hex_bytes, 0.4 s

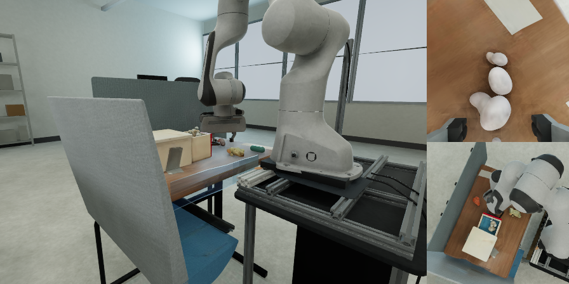R 44 202 951, 1 100 1, 97 -1 25, 63. Camera 229, 0 22 98, 100 0 0

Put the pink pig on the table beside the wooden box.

7FA8037FF8078008005CD
